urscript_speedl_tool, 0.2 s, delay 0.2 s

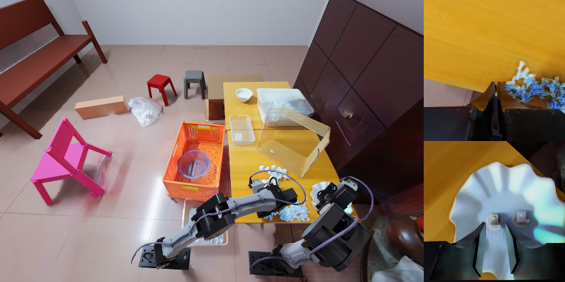R 557 823 305, 59 56 58, 70 1 -71, 29. L 210 844 241, -12 94 30, 95 2 31, 3. Camera 1371, -1 78 63, 100 1 0

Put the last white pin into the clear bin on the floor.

speedl(in_tool([0.028, -0.058, -0.114, -0.02, -0.06, 0.01]), a=5) # right
rq_move(167) # right
speedl(in_tool([0.102, -0.233, 0.014, -0.08, -0.09, 0.46]), a=5) # left
rq_move(255) # left
